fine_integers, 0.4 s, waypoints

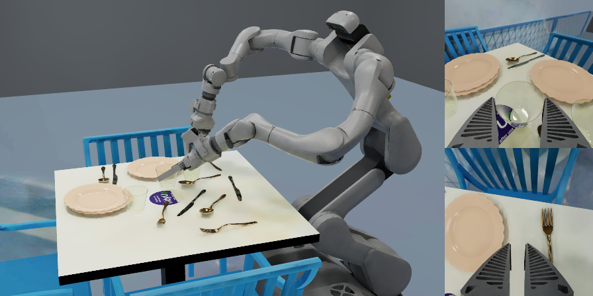R 480 -332 64, 25 -11 -96, -96 -19 -22, 28. L 641 -119 73, 59 -56 -58, -69 -73 0, 96. Camera 1053 1629 822, -32 -88 -34, -94 34 0
47966,-33202,6374,-23375,19444,-4051,2799,64055,-11904,7286,23435,-9303,12099,9577

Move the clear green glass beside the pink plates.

41832,-32807,7585,-24113,18803,-3225,2866,64056,-12006,7500,23420,-9298,12099,9062
